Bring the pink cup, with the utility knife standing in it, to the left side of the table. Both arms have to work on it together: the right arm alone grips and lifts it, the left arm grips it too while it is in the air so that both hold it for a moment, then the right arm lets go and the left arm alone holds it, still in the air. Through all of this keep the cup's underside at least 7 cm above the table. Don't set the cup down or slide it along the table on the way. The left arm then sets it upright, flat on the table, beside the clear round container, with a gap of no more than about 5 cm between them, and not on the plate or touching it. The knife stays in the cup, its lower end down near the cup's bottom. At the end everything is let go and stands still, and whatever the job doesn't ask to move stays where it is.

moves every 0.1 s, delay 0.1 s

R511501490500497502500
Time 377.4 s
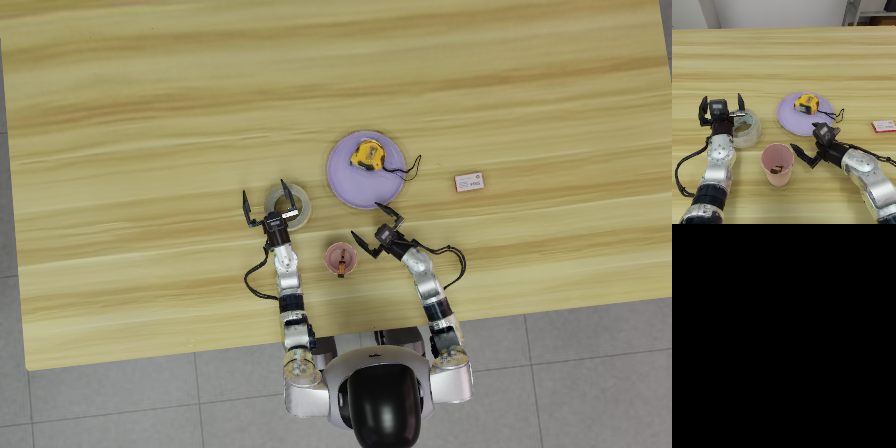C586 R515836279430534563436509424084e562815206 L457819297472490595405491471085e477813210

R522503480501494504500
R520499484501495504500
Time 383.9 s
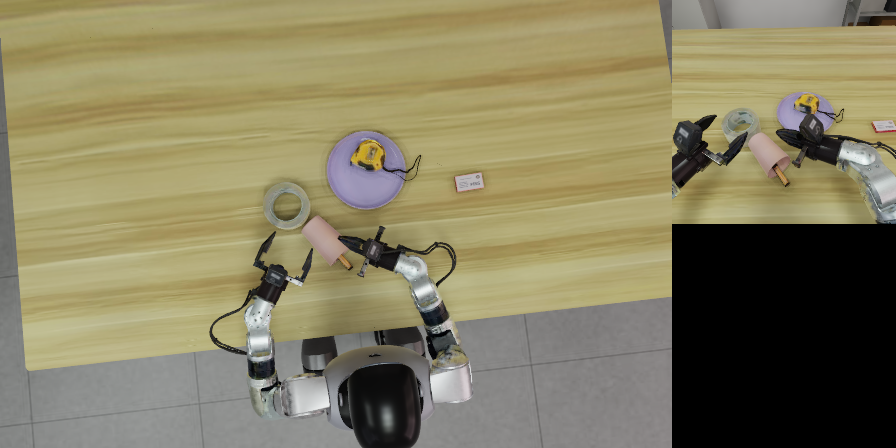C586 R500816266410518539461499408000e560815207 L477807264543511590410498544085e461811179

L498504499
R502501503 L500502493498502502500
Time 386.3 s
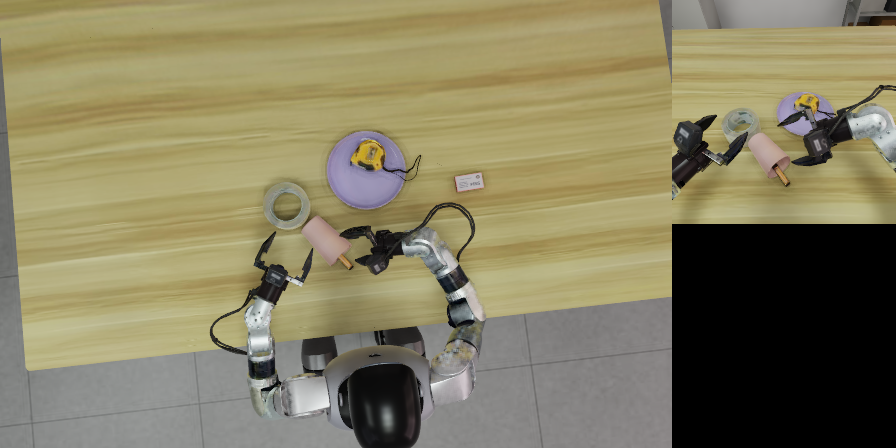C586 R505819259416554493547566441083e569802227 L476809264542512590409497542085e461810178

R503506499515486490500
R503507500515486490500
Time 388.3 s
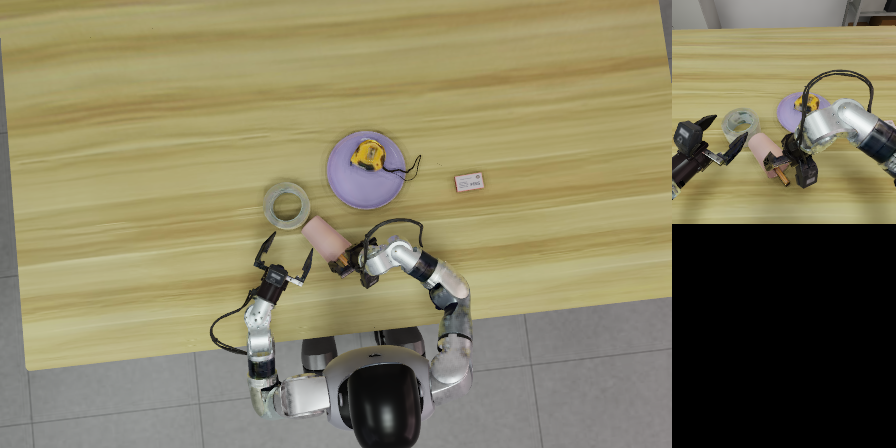C586 R503834256465593508580525555083e557794238 L476809264542512590409497542085e461810178

R498502506510492495500
R498503506511492494500
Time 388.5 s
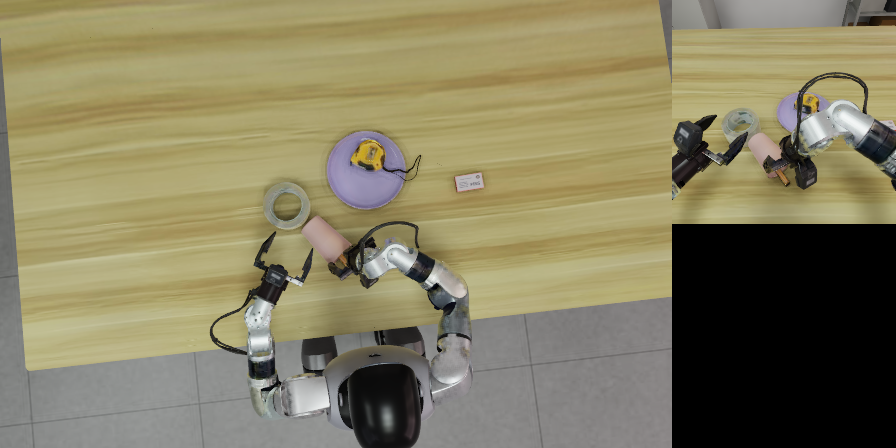C586 R503835256468594512577518562083e556794238 L476809264542512590409497542085e461810178

R499505506512491494500
R499502506509493495500
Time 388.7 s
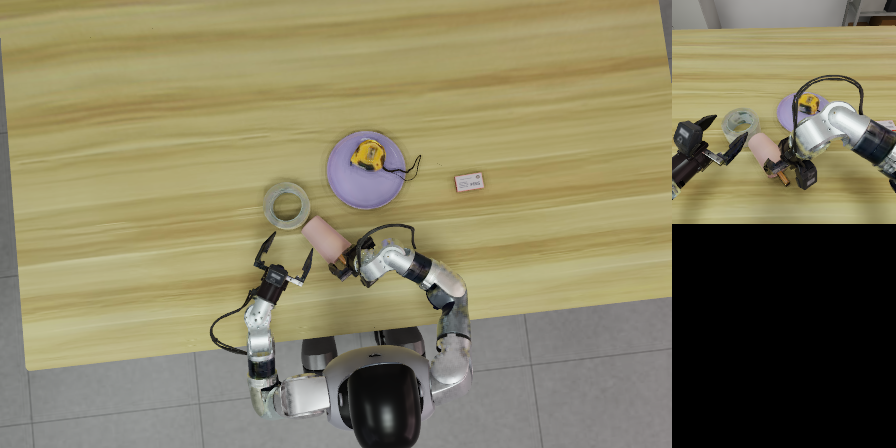C586 R503837256471594517574511566083e555794238 L476809264542512590409497542085e461810178

R499499505505497498500
R500497505
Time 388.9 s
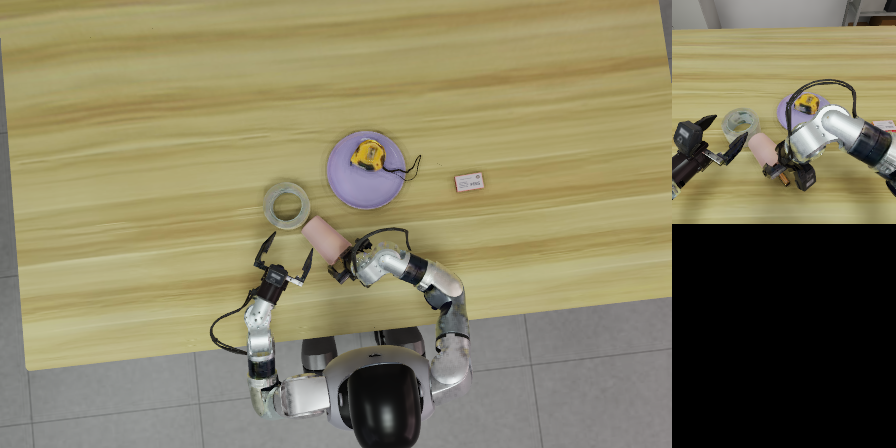C586 R502837256472594518571507570083e555794238 L476809264542512590409497542085e461810178

R499497505
R499497504
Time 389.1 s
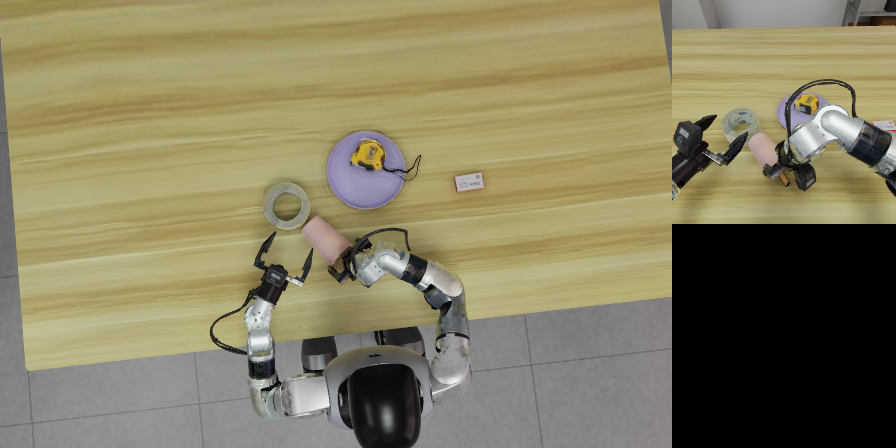C586 R502837256472594519571507570083e554793238 L476809264542512590409497542085e461810178

R499497504
R499497504
R499498504
R499498502
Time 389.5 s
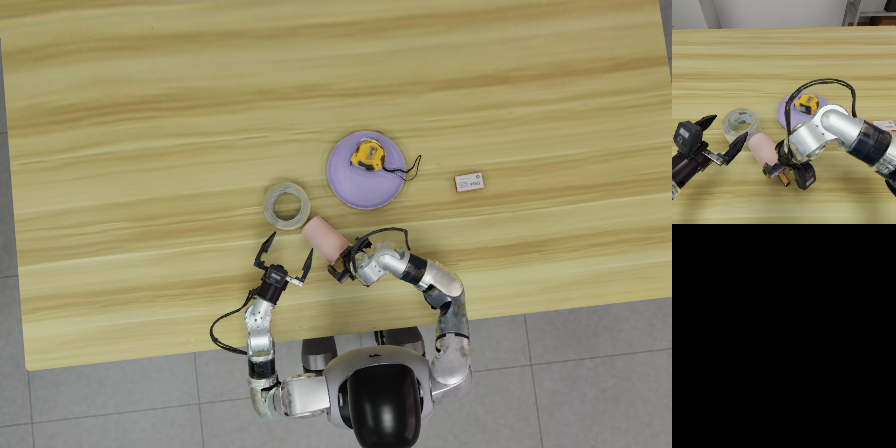C586 R502837257472594519572507569083e554793238 L476809264542512590409497542085e461810178

hold
hold
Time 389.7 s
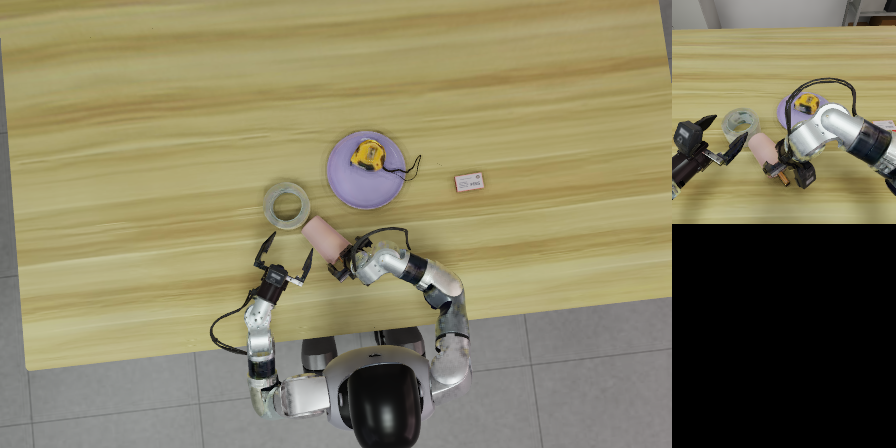C586 R502837257472594520572507569083e554793238 L476809264542512590409497542085e461810178

hold
R497508501
R495516502
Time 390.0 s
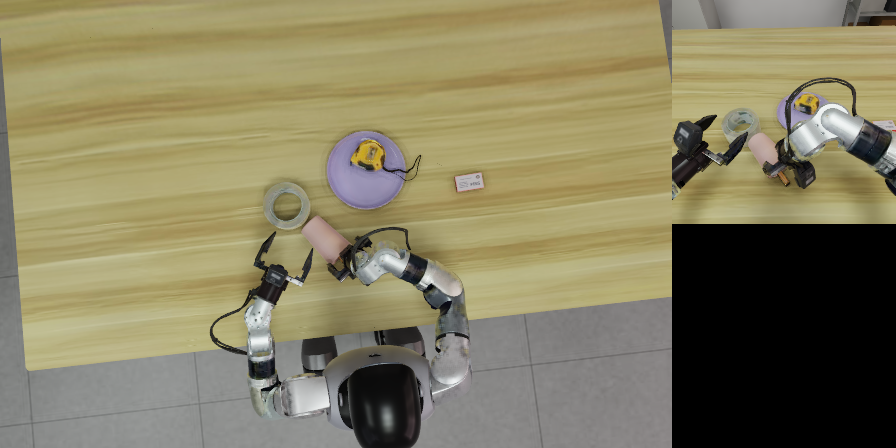C586 R502837257471594519572508569083e554793238 L476809264542512590409497542085e461810178

R496522506
R498522504
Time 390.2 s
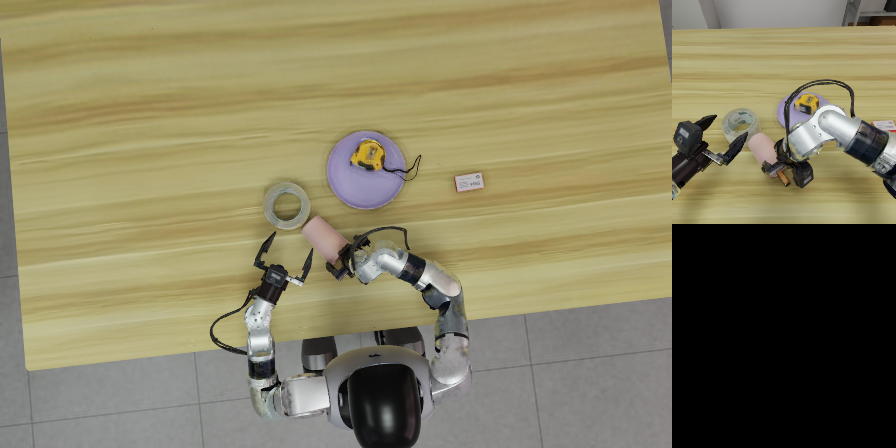C586 R501840258471594520572508569083e553794238 L476809264542512590409497542085e461810178

R499519504
R500513502
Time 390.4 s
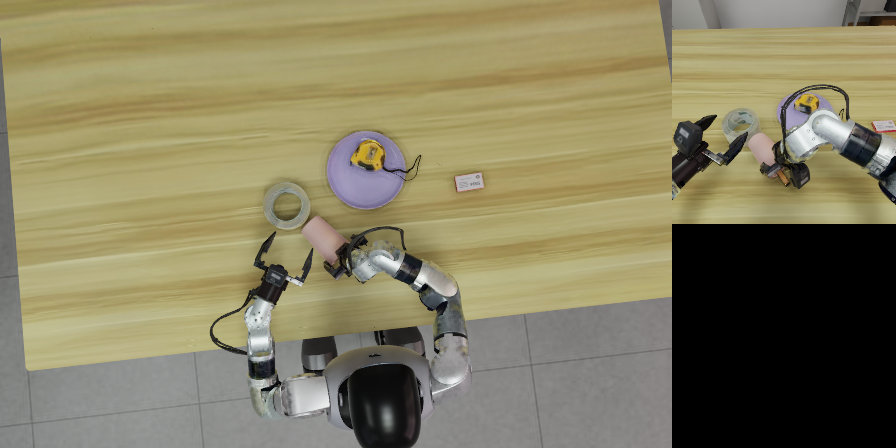C586 R499842259471594520572508569083e552794238 L476809264542512590409497542085e461810178

R501512502
R500511501
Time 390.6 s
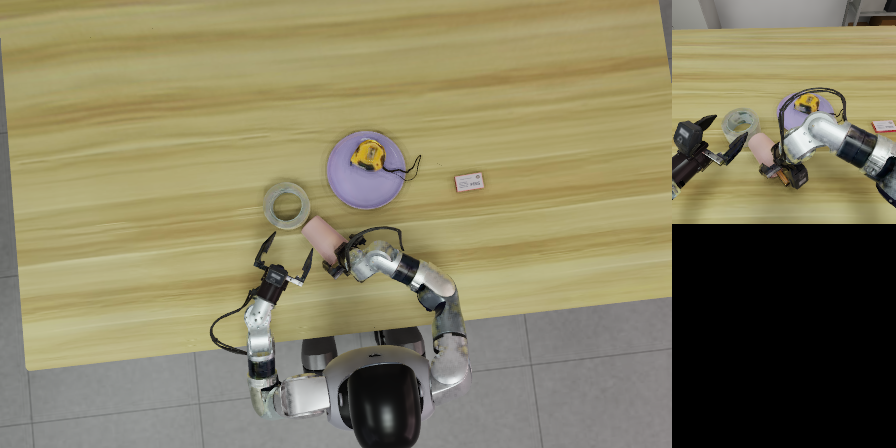C586 R499844259471594520572508569083e551794237 L476809264542512590409497542085e461810178

R500511501
R500511501
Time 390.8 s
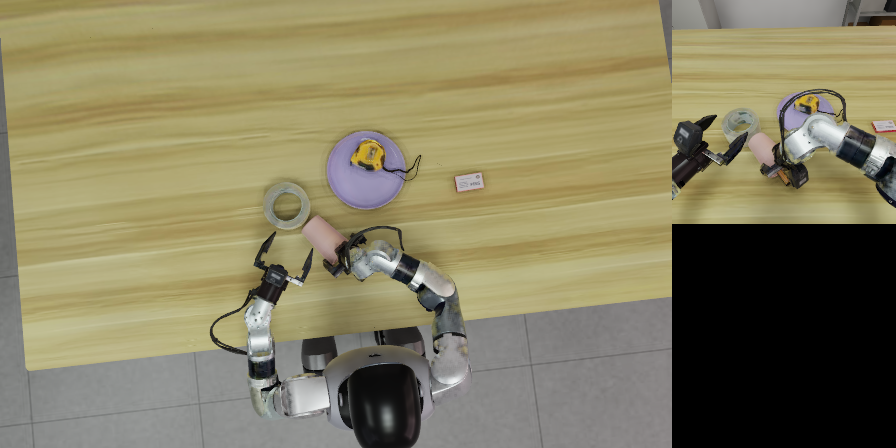C586 R499846260472594520573507568083e551795237 L476809264542512590409497542085e461810178

R500511502
R501509502
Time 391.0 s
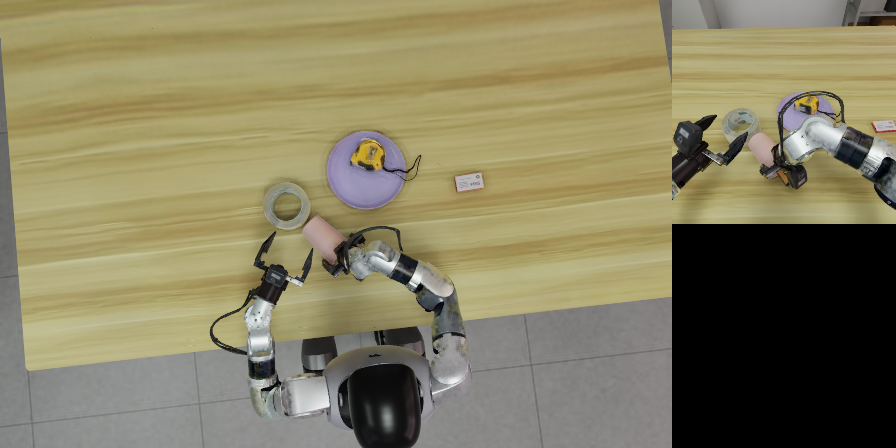C586 R499847260471594520573508568083e550795237 L476809264542512590409497542085e461810178

R501506501500500499460
R501503500500499499460
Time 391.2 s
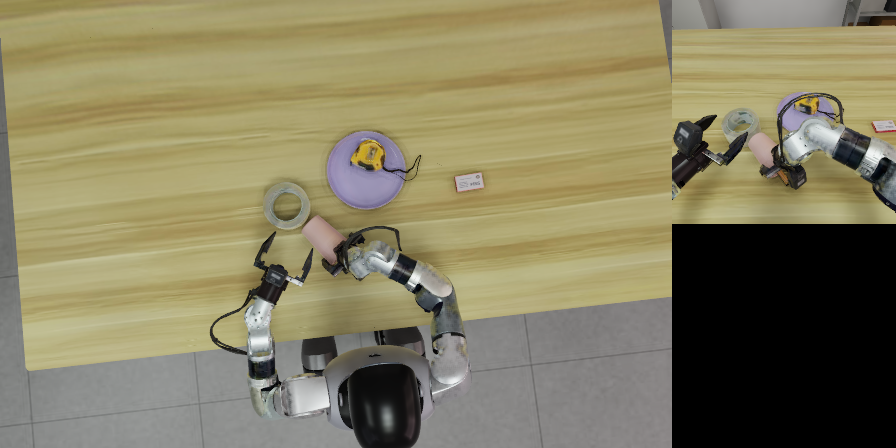C586 R499848260472594520573508568074e549795237 L476809264542512590409497542085e461810178

R502502500501499499460
R502502500501499499460
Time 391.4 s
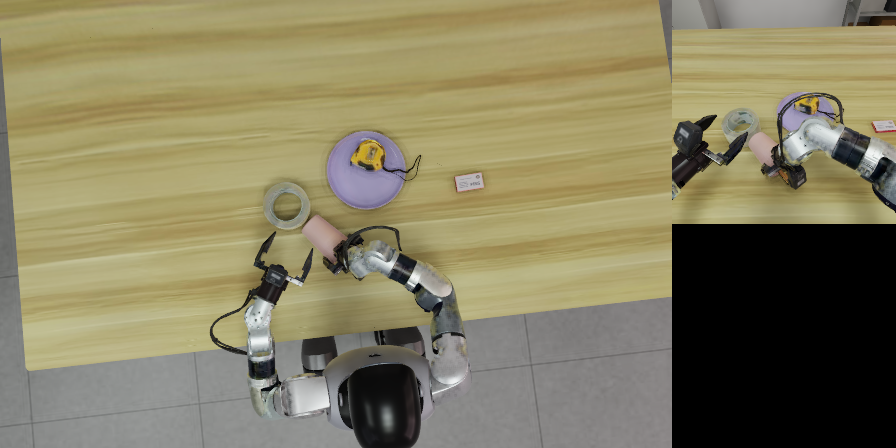C586 R499848260471594519573508568074e549795237 L476809264542512590409497542085e461810178

R501502500501499499460
R501502500
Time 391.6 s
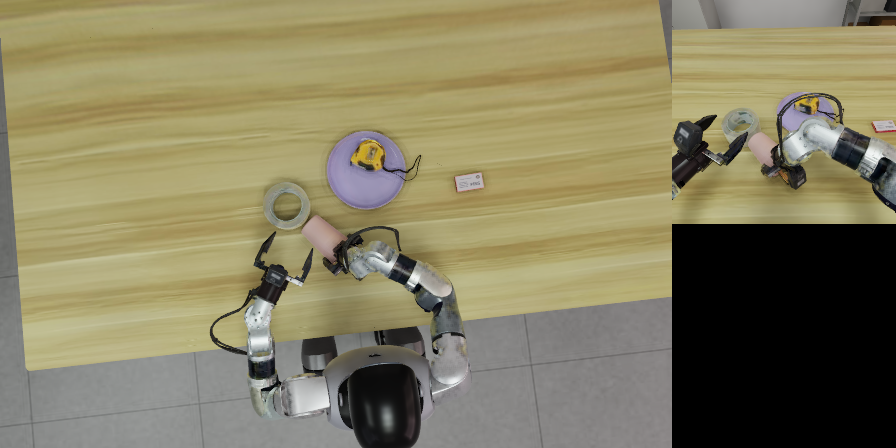C586 R499848260471594520572507569074e549795237 L476809264542512590409497542085e461810178

R502502500
R502502500
